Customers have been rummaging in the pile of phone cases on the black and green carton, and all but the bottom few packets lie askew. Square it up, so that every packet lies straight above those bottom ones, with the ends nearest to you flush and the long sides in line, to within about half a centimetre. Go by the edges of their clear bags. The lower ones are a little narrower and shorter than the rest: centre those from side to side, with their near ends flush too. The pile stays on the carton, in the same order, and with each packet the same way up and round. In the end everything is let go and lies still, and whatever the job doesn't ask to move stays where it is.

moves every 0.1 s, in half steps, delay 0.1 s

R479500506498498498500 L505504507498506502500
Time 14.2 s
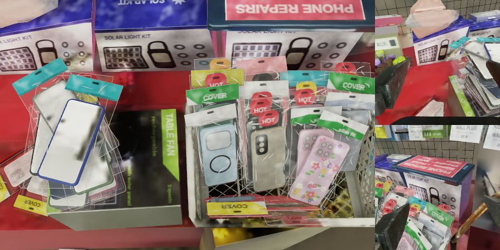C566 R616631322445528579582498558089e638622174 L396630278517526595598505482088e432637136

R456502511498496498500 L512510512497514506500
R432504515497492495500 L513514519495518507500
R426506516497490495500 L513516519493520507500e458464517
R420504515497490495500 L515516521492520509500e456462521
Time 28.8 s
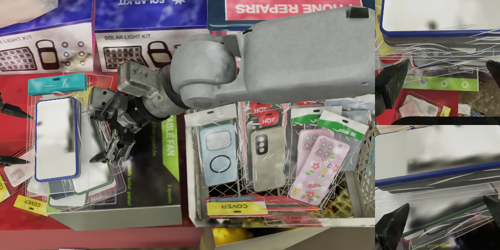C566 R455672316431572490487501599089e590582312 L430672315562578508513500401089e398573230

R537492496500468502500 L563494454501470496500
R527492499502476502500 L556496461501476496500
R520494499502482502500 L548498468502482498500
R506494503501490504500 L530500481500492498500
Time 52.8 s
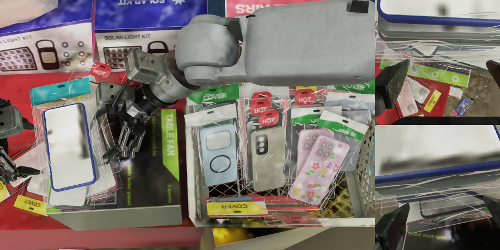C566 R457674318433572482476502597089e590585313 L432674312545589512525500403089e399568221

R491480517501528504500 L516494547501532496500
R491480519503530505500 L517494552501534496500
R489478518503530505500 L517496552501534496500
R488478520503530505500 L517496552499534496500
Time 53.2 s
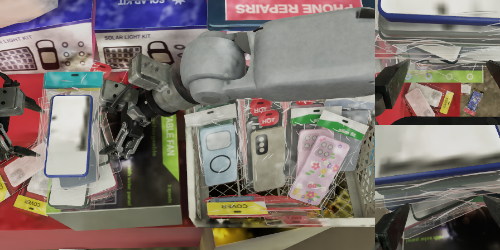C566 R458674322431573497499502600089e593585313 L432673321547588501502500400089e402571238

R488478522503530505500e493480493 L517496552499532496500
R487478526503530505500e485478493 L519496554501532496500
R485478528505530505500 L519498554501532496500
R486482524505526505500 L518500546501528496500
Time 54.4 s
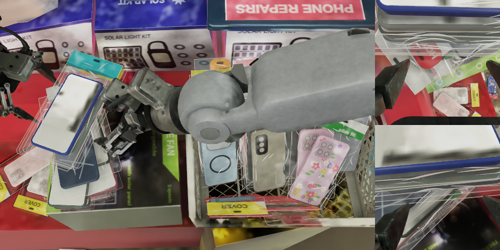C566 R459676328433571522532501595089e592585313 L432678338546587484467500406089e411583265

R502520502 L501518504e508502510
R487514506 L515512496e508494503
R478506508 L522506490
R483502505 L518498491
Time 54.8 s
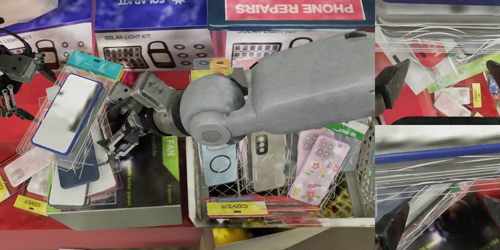C566 R459679328433571522532501595089e592586314 L432680339546587484467501406089e412583267

R487496504 L514496492
R487492504 L516496493
R487490506 L519496493
R489488506 L519496493
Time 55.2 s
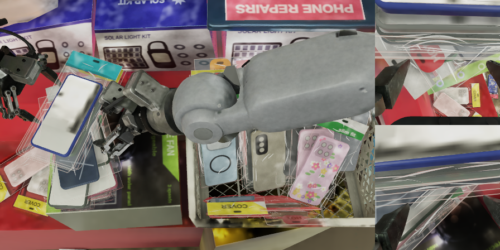C566 R457679329434572522532501595089e589586314 L434680338545588485467500405089e412581266

R488484508 L519496495
R488474508 L519486495
R488464508 L519478495
R488466510 L521482498
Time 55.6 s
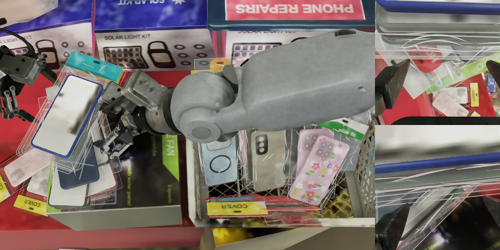C566 R457679328435573521532502595089e589586314 L434678337544588485468500405089e412580265

R488472512503502505500 L520490499
R490478510 L520496499
R490478510503500505500 L520496499
R488478510503500505500 L520496499
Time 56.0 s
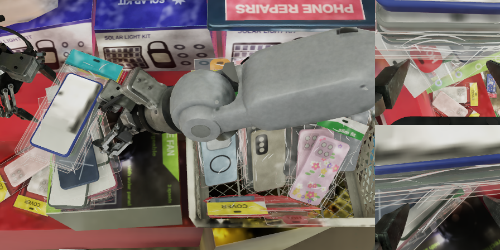C566 R457678328435573521532502595089e589585314 L434677337544588485468500405089e412580264

R488478512503502505500 L518498499
R488478512503502505500 L518498499
R488478512503500505500 L518498499
R488478512503500505500 L518498499
R488478512503500507500 L518498499
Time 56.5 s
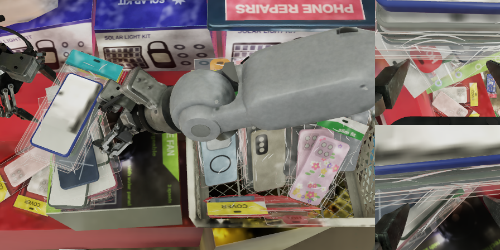C566 R457678328435573521532502595089e589585314 L434677337544588485468500405089e412580264

R488478512503502507500 L518496499
R488478512503502505500 L518498499
R488478510503502505500 L518498499
R488478512503500505500 L518498499
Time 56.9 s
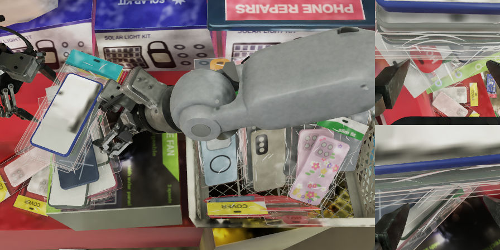C566 R457678328435573521532502595089e589585314 L434677337544588485468500405089e412580264

R488478512505500505500 L518498499
R489472506503494505500 L518496489499494496500
R490466500503486507500 L516496478499486496500
R489468496503476507500 L514496464501478496500
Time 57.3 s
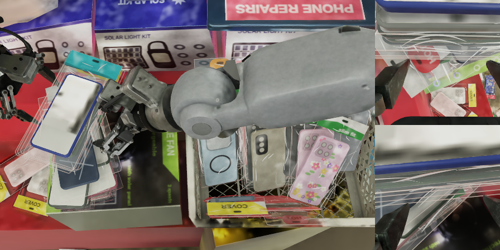C566 R457677327434573518529502596089e590585313 L433677336545588486471499404089e411578262

R489476492503470505500 L516496456501472496500
R490482488501470504500 L519494450501470496500
R490484486501470504500 L519494450501470496500
R488484486501468504500 L521494449501470494500
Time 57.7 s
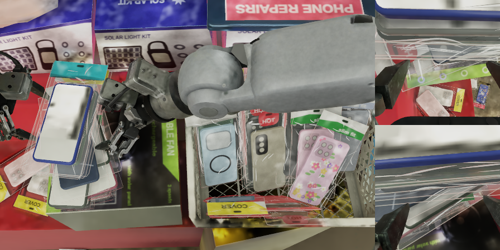C566 R457676324431572504507501600089e592584313 L432677328546589496493499400089e405573249

R486484485499468504500 L521494449501470494500
R484486485499468504500e480492501 L521492449501470496500
R483488483501468504500 L523492451501470496500
R484490487501474504500 L525494460503476494500
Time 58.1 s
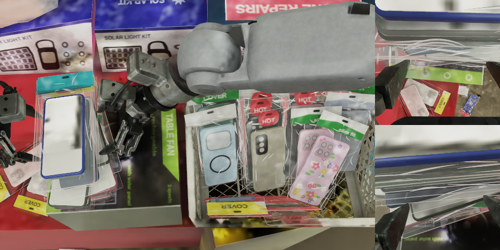C566 R456675321432572487484502599089e590584313 L431678318546589508517500401089e401570233

R484492489501478504500 L524498468503482494500
R485504493499488504500 L523506482501492494500
R487516496 L524512492
R500516498 L509510493501504496500
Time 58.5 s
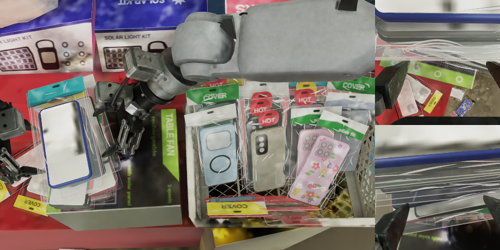C566 R456677320434572480472502596089e587585314 L431679313544589514529501404089e399570223

R512512500 L494506489501504496500
R519510505 L486510487502502488500
R527516509 L475514492505500481500e467550478
R514520502 L484518497506498479500e466554484
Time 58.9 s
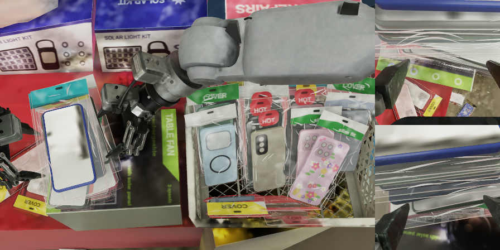C566 R458679320432571479472501596089e589587314 L431681312550585514527501404089e396573222

R500520498 L497518504505498481500
R485514493 L517508509502500488500
R477506492 L521504508
R475494492e487508506 L525496510
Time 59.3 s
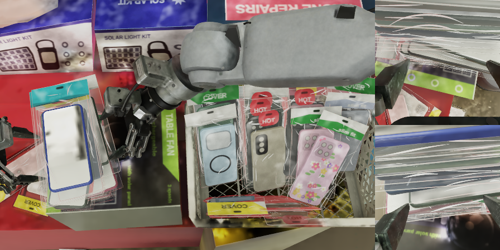C566 R457682320432571479472501596089e588588315 L431683312559579517528500404089e392580220

R479488494e491506505 L525494506
R483488495 L522494504
R485482493 L520492503
R485476491 L520488501
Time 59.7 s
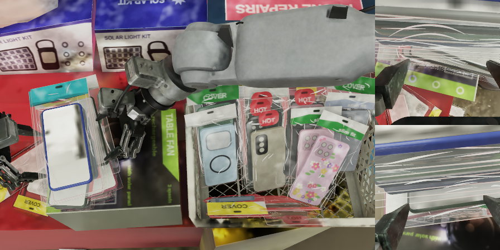C566 R456683320434572480472502596089e586589316 L432684313558580517528499404089e393579222

R485476491 L520488501
R485468491 L520480501
R485460491 L520470501
R485464493 L520474503
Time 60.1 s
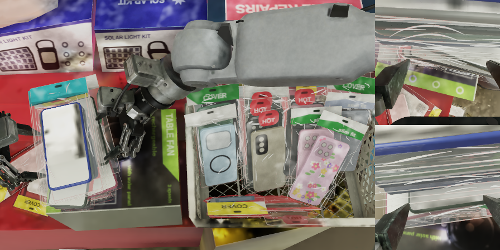C566 R456681320434573480473502596089e586588315 L432682313557580517528499404089e393579221

R485474493 L520484503e495506491
R485478491 L520488501e495508493
R485480491 L522488502503502494500
R485480491 L522490502
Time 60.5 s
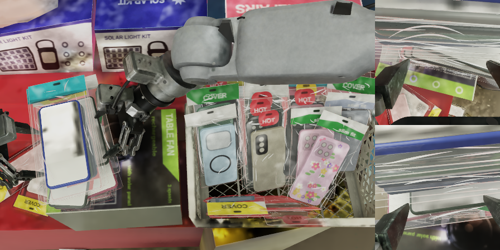C566 R456680320434573480472502596089e587587315 L432681313557580517529499404089e393579220

R485480491 L520490501
R485480491 L520488501
R485480491 L520488501
R485480491 L520490501
R485480491 L520490501
R485480491 L520490501
R485480491 L520490501
R485480491 L520490501
R488478500 L525488510
R493476507501496506500 L529486517503500496500
R498478522501496506500 L534484528
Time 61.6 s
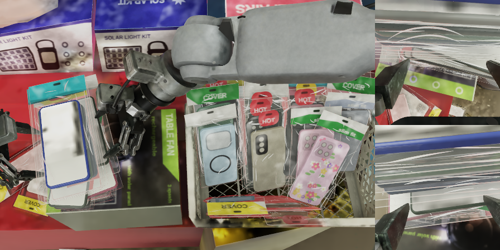C566 R456679321434572479472502596089e587587315 L432681313557580517529499404089e393579221

R501480529499494504500 L539486535503498494500
R498486524499496504500 L535490532503498494500
R495492519501496506500 L530494526
R491506505501496506500 L526502513
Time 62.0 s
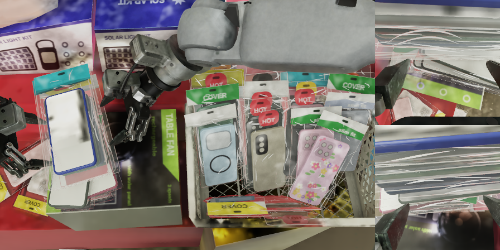C566 R459679327435572478470502595089e588588315 L435681319557580519531500405089e394578225

R488516498 L523508508
R500516498 L506506499
R514514500 L491504492
R519512507 L483508493504500489500
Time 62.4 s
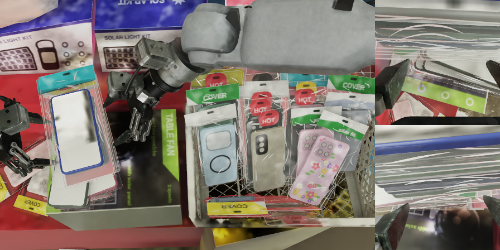C566 R459682328434572477469501595089e588590316 L436683320557580519531500405089e394579227

R526518513 L474514497505498481500
R513518508 L483520503506498477500e477554494
R499518506 L494520509506498479500e479550502
R484512497 L512510510504498487500
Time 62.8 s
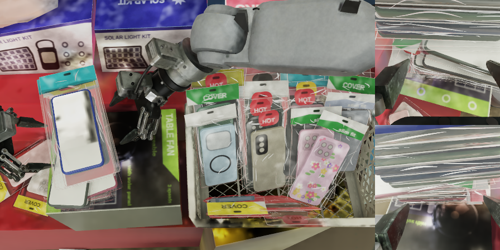C566 R462685329433570477468500595089e590591316 L434686319568570522530500405089e390586225

R477508492 L521504510
R475494492 L527494509
R479488492 L524492504
R481484493e493506503 L520490503
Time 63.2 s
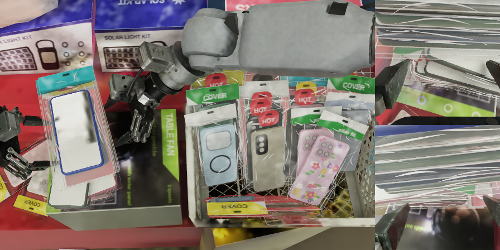C566 R459686329434571477469501595089e587592317 L436687321570567524532500405089e389589226

R481478493e500504502 L518488503
R481472491 L518488503
R483474491 L518488501
R483464491 L518478501
